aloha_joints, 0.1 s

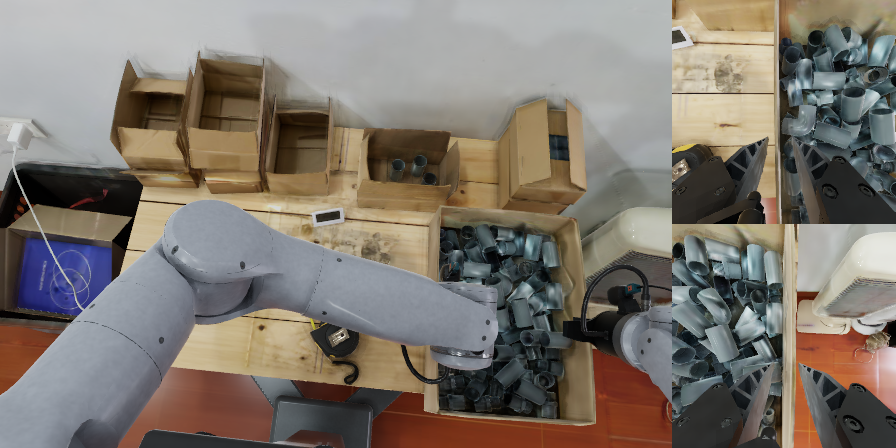R joints 22 7 -64 -103 89 35 -11, 275 -437 110, 24 0 -97, 2 -100 1, 27. L joints 30 -102 17 -77 -140 -11 74, 278 -189 104, 26 -4 -96, 1 -100 4, 27. Camera 105 -31 942, 35 4 -94, 11 -99 0
[0.524, -1.778, 0.294, -1.342, -2.445, -0.188, 1.298, 0.35, 0.380, 0.127, -1.114, -1.806, 1.559, 0.608, -0.200, 0.35]

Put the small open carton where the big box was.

[0.481, -1.754, 0.261, -1.443, -2.461, -0.220, 1.362, 0.36, 0.371, 0.308, -0.930, -1.920, 1.480, 0.801, -0.214, 0.36]
